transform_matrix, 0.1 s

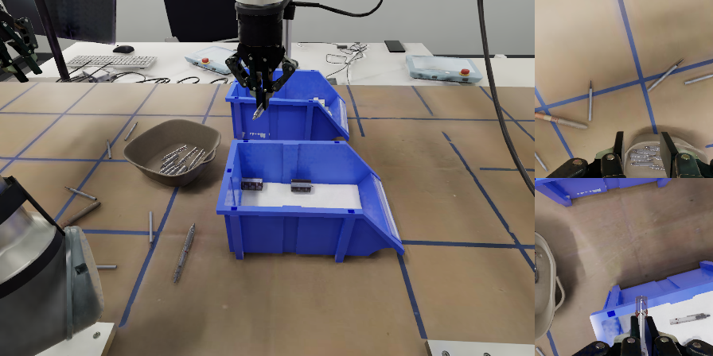R 464 24 226, 0 0 -100, -26 -97 0, 9. L 530 522 254, 0 -23 -97, 97 -26 6, 34. Camera -68 -18 508, 74 5 -67, 5 -100 -2
right matrix: 0.965 -0.262 0.003 0.464 -0.262 -0.965 0.001 0.024 0.003 -0.002 -1.000 0.226; gripper: 0.009
left matrix: 0.262 0.965 -0.004 0.530 0.940 -0.256 -0.227 0.522 -0.220 0.056 -0.974 0.254; gripper: 0.034

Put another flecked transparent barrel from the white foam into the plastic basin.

right matrix: 0.958 -0.288 0.003 0.472 -0.288 -0.958 0.001 0.052 0.002 -0.001 -1.000 0.237; gripper: 0.000
left matrix: 0.262 0.965 -0.005 0.530 0.939 -0.256 -0.228 0.522 -0.221 0.055 -0.974 0.254; gripper: 0.033
